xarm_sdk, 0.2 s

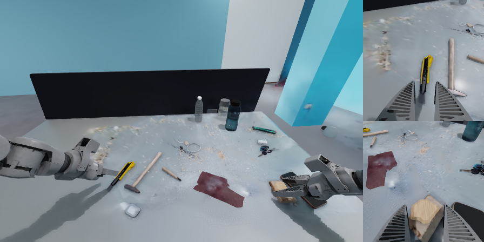R 272 -413 38, 47 40 -79, 64 -77 0, 87. L 324 335 92, 55 -15 -82, -26 -96 -1, 49. Base. Camera -119 25 607, 86 -1 -51, -2 -100 -1
right.set_servo_cartesian([271.8, -413.4, 37.5, -179.8, -38.2, 39.7])
right.set_gripper_position(617)
left.set_servo_cartesian([324.0, 334.6, 92.4, -179.6, -34.9, -15.5])
left.set_gripper_position(350)
base.move(0.0, 0.0, 0.0)

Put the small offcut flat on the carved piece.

right.set_servo_cartesian([271.5, -413.4, 37.5, -179.8, -38.2, 39.8])
right.set_gripper_position(644)
left.set_servo_cartesian([323.9, 334.7, 92.2, -179.5, -34.9, -15.6])
left.set_gripper_position(354)
base.move(-0.1, 0.0, 0.0)
